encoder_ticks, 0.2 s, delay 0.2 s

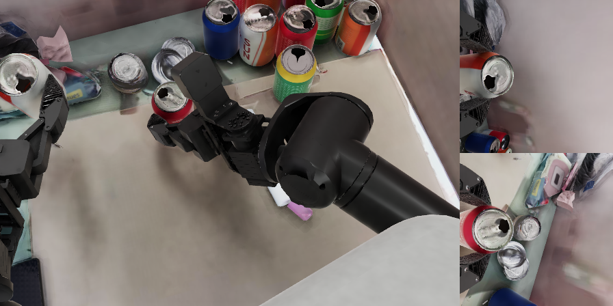R joints -24 -14 41 -96 -40 48 -24, 539 23 82, 68 33 -65, 43 -90 0, 62. L joints 8 9 3 -132 8 45 -12, 535 198 264, 94 -25 -25, -26 -97 0, 62. Camera 147 35 885, 33 -9 -94, -27 -96 0
1774,1883,2510,954,1596,2597,1779,62,2137,2148,2084,542,2138,2555,1915,62

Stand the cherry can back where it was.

1774,1883,2510,954,1596,2597,1779,92,2137,2148,2084,542,2138,2555,1915,21
